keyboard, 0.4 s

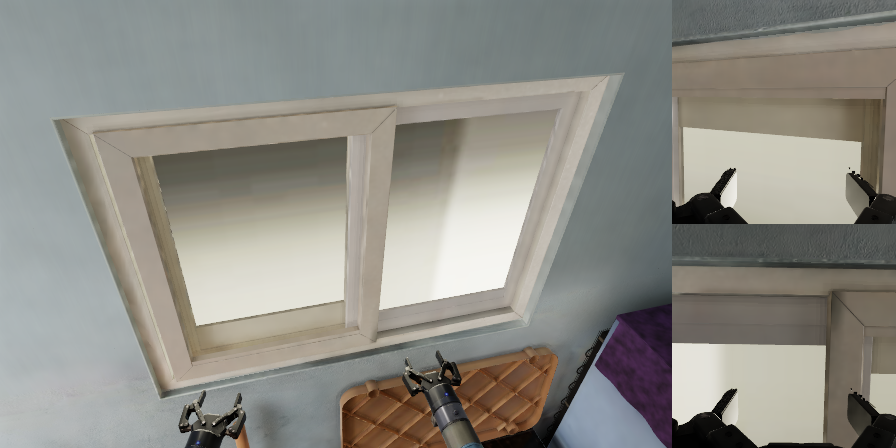R 241 1021 792, -24 -1 97, -97 0 -24, 88. L -284 992 655, 11 0 99, -99 0 11, 87. Camera 1750, 0 58 81, 100 0 0

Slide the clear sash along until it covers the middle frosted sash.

esc
